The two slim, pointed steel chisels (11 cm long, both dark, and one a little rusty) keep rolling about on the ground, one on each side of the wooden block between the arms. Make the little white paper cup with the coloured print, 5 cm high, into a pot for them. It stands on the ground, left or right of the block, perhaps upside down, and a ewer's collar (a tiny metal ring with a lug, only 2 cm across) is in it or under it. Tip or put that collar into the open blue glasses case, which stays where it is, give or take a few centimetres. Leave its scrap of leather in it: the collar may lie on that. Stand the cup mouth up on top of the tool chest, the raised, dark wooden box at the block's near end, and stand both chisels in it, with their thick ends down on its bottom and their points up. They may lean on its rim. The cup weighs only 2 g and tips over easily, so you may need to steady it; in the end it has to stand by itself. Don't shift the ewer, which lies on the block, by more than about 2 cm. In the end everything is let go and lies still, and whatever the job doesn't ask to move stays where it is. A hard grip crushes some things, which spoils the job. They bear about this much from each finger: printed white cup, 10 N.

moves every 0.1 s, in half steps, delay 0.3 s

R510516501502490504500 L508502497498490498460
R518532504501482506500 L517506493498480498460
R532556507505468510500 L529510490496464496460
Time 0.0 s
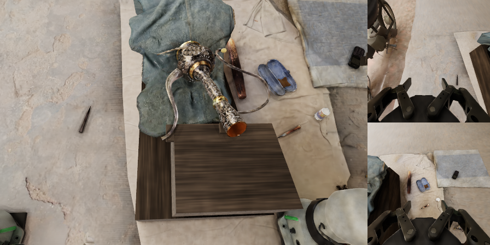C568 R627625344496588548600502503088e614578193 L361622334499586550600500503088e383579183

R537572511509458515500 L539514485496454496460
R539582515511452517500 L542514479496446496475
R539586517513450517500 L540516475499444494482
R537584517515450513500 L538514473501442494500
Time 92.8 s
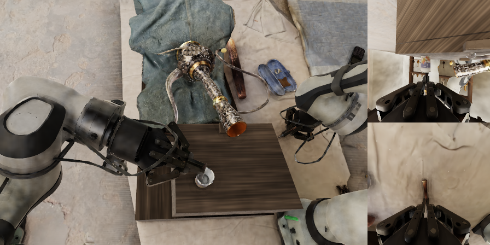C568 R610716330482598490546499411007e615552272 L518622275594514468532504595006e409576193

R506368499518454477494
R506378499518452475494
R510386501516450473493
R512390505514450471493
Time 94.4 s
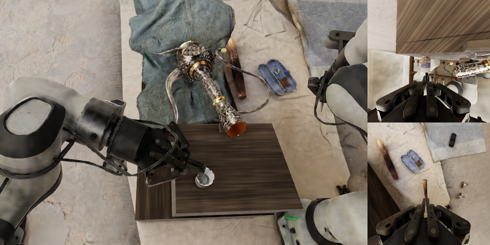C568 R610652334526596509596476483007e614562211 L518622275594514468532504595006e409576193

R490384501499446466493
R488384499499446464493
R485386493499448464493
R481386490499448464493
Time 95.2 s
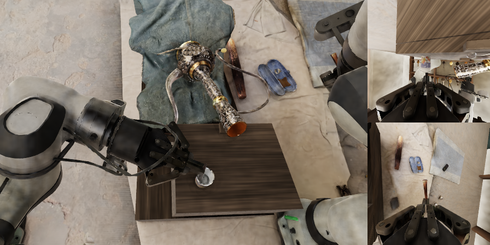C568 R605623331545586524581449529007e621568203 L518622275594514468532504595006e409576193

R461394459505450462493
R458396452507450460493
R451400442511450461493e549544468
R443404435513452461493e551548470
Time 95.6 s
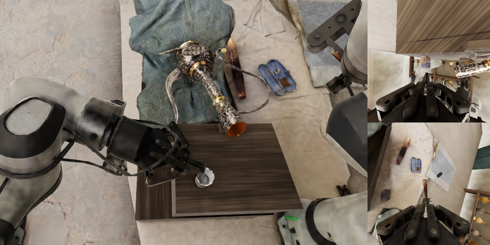C568 R600611325552578536562437547007e626573198 L518622275594514468532504595006e409576193

R446414431515456463493
R447422433515460465493
R453432440515464469493
R453438442514466471493
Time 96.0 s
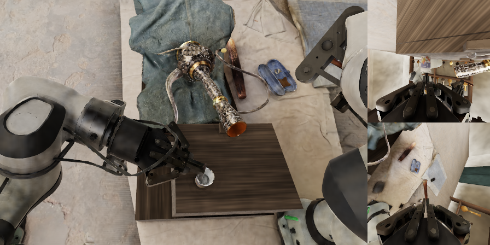C568 R591600314554566552539426555007e633579194 L518622275594514468532504595006e409576193

R449440441514466471493
R449442441514468473493
R445442439514468471493
R443442437515466469493
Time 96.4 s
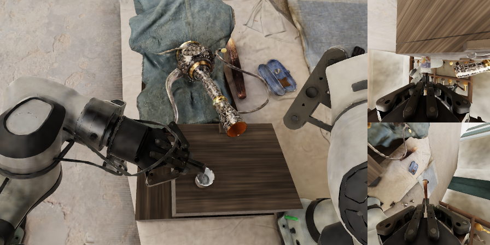C568 R584594304553556564520419555007e639585191 L518622275594514468532504595006e409576193

R449446443512468471493
R447448443513466469493
R443450441513464467493
R452454452510470471493
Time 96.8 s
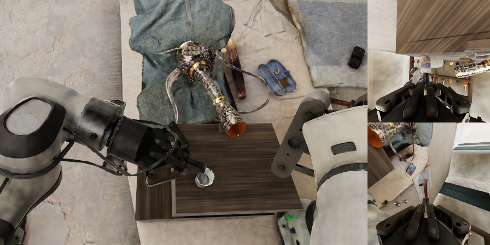C568 R576590294549545574502414551007e644589191 L518622275594514468532504595006e409576193

R448458447513468467493
R442458445513466463493
R437462442513462459493
R431466440512458455493
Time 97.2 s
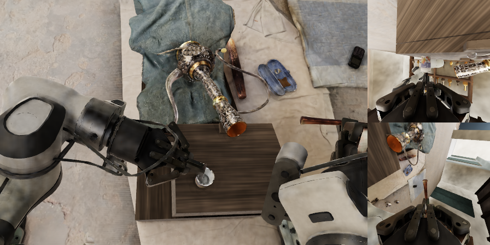C568 R569588285543535583483413546007e648590191 L518622275594514468532504595006e409576193

R428472444512458453493
R426476450512458453494e528482528
R423484457512458451494e523476532
R421490465510458451494
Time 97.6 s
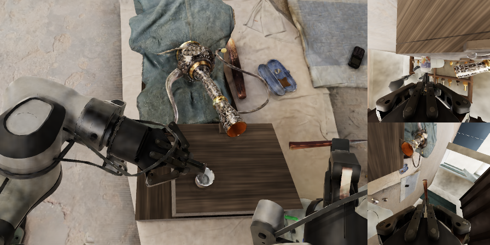C568 R562586276535522591459416536007e651592192 L518622275594514468532504595006e409576193

R424500472512460449494
R424506476513460447494
R426514478515462447494
R426518478515462445494
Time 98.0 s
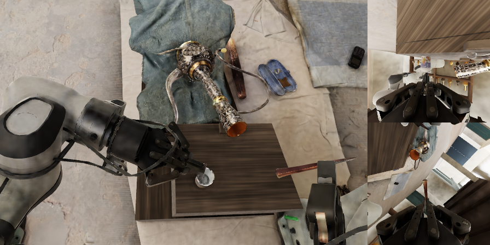C568 R554586269523510597437426523007e655593194 L518622275594514468532504595006e409576193

R425520480517466445494
R426522478519466445494
R426524478521470444494
R426526476523472444494
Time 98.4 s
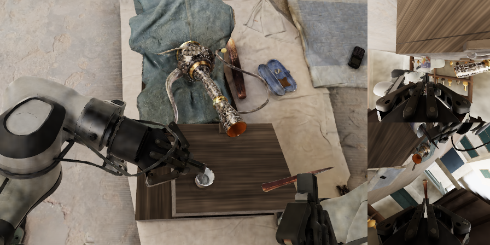C568 R548589266510498599419442507007e659591198 L518622275594514468532504595006e409576193

R426528476527474444494
R424528474529476446494
R425532480528480448494
R429532484524482454494
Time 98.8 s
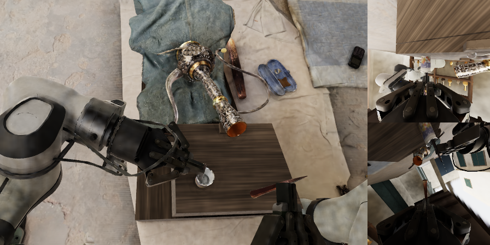C568 R541592264499485599407463493007e660589200 L518622275594514468532504595006e408576193

R435528488519486461494
R442524495512488471494
R448518500508490479494
R452516500504490482494
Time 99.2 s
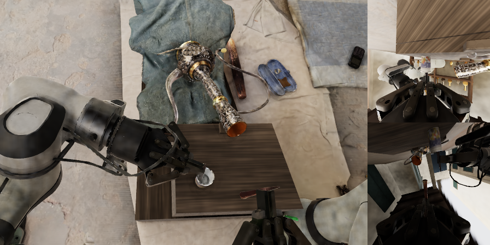C568 R535597262490473596402484485007e658587200 L518622275594514468532504595006e408576193

R454514500501490486494
R454514498501490486494e474476502
R454516498501490488494e474478502
R456516498501490488494
